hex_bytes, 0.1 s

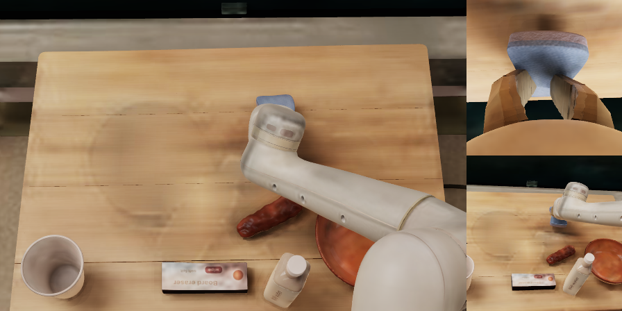R 81 1273 627, 6 81 58, -100 1 9, 65. Camera 1326, 0 92 39, 100 0 0

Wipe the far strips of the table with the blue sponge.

82395A7DC7CE7FA7B8977
